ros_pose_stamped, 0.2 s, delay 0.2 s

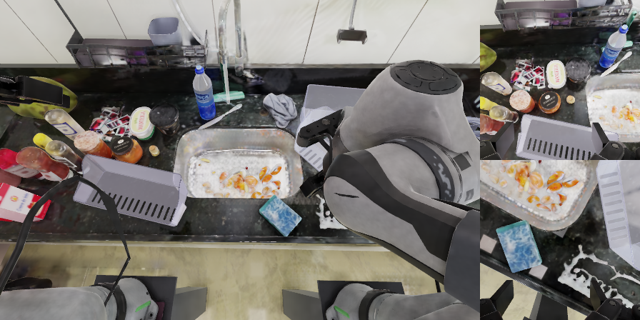R 285 -199 339, 2 0 -100, 48 -88 1, 88. L 351 362 563, 51 1 -86, -3 -100 -2, 88. Camera 74 -3 863, 47 2 -88, 2 -100 -1
right_pose: {position: {x: 0.2846, y: -0.1988, z: 0.3387}, orientation: {x: 0.969, y: 0.248, z: 0.012, w: 0.002}}
right_gripper: {position: 0.0881}
left_pose: {position: {x: 0.3509, y: 0.3616, z: 0.5629}, orientation: {x: -0.964, y: 0.016, z: -0.265, w: 0.007}}
left_gripper: {position: 0.0884}

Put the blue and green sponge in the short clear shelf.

right_pose: {position: {x: 0.2711, y: -0.1564, z: 0.2885}, orientation: {x: 0.949, y: 0.316, z: 0.010, w: -0.002}}
